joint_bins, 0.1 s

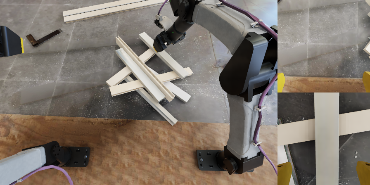R joints 19 139 126 -60 -13 -17, 497 -96 100, 19 31 -93, 63 -77 -12, 76. L joints 13 77 99 -84 6 11, 272 358 343, 48 1 -88, 1 -100 -1, 93. Camera 67 6 578, 36 2 -93, 2 -100 -2

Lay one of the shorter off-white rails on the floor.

128 131 128 128 128 128 209 128 128 128 128 128 128 255
